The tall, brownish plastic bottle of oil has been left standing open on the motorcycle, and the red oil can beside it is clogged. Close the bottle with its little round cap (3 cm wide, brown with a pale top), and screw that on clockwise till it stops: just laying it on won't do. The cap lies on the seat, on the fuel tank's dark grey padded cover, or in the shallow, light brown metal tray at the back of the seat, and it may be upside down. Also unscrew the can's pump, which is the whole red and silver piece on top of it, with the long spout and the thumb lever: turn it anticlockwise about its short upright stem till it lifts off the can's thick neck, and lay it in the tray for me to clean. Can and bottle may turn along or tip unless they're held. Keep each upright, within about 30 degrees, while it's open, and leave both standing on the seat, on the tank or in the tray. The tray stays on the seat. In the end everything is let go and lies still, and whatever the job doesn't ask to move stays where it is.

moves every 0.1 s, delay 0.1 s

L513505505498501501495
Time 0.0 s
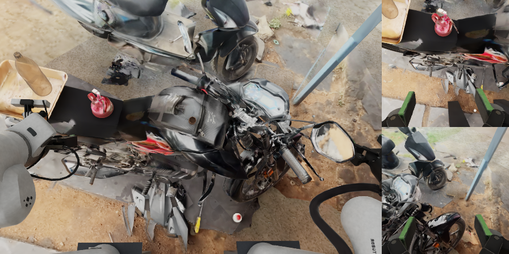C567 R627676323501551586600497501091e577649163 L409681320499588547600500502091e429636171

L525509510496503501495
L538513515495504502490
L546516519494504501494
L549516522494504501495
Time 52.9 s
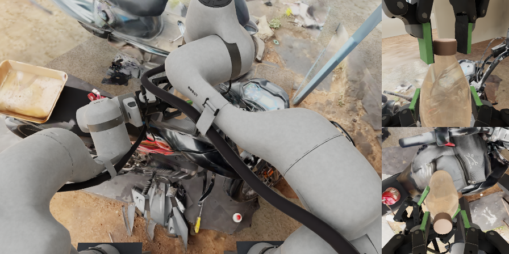C567 R503675362489599508581513443050e566613251 L504689365593506535534510407073e427612249

R499490503 L500502499
R499489503 L500502499
R499491502 L500502499
R499494502 L500502499
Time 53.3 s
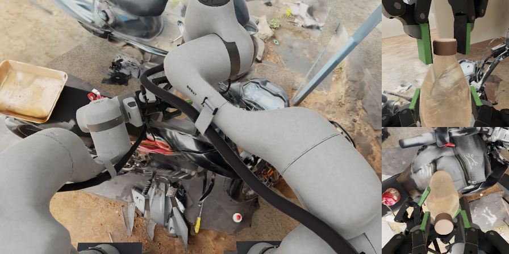C567 R503674363489599508581513442050e565613251 L504689365593506535534510407073e427612249

R499498501 L500502499
L500502499
R500496500 L500502499499500501518
R501489499 L500502499499500501518
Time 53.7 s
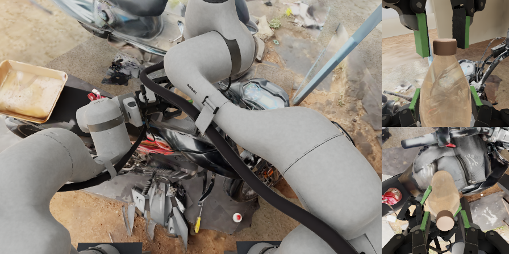C567 R503672363489599508581514442050e565613251 L504689365593506535534510407073e427612249

R502483499 L500502499499500501518
R503479499 L500500499499500501512
R503480498 L500489503
R503482496 L500483506
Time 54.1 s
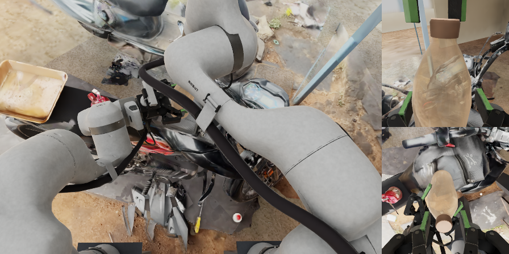C567 R503668362489599508581513442050e565613251 L504694364593509535535508407090e428612250

R503484495 L499483506
R504486493 L499485505
R504487493 L485488497
R505488492 L470491488
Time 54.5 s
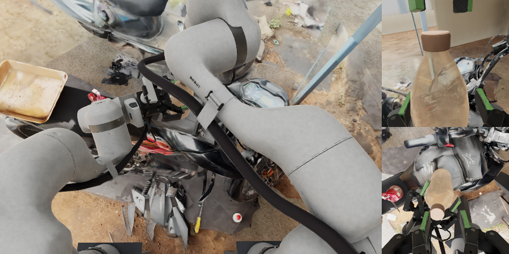C567 R504663362489599508581513442050e565613251 L504691366593508535535510407090e427612249

R505490492 L464493484
R506490490 L457493477501501499500
R506490488502499501500 L457493468
R506491489 L466493469501502498500
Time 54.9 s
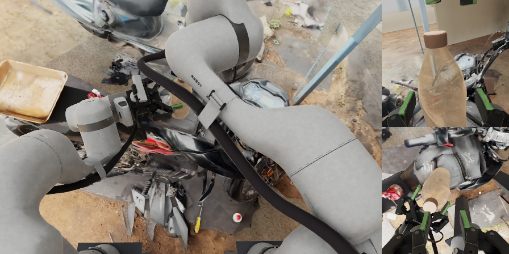C567 R504661361489599507581513442050e566613251 L495690365593511535534511407090e424612247

R506493484504498500500 L470496462501503501500
R507496479506498499500 L474498456502505505500
R508499480506498498500 L480499462502504504500
R510504476509497497500 L480501459502504507500
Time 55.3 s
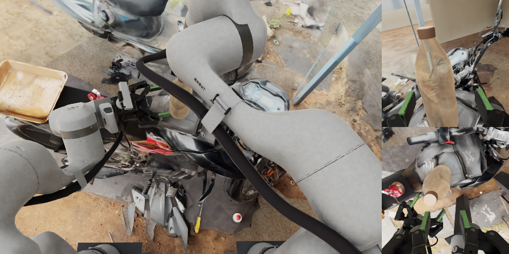C567 R503658358488599509581515444050e568612248 L486691357594514532530514406090e417611240

R510508473511496497500 L481504454503505509500
R510510472512495497500 L482506454503505510500
R511516465515494497500 L479505452503506513500
R513520460517492497500 L477506450503508515500
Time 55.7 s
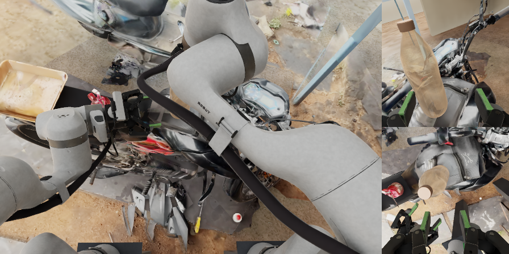C567 R504659354490598516583517447050e574611242 L480693348593524527523519404090e411611231

R513520463516493498500 L481504458503507513500
R515528461517492497500 L480504462504507513495
R517534463519492497500 L479507465503507514495
R516534468517492497500 L482508470503507513495
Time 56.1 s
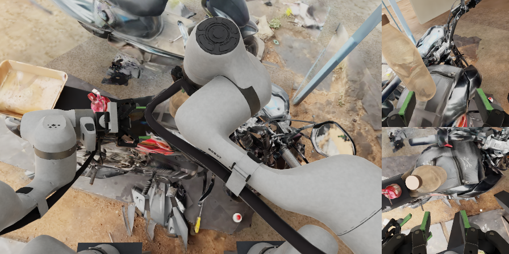C567 R505663346492596528586520454050e584611232 L473695338590538520511525404088e406613221

R515540469518492497500 L481508474502507514494
R514543472519492496500 L480509477502508515494
R512541475518492496500 L481508479502507514494
R506545477518492496500 L481507483502508514494
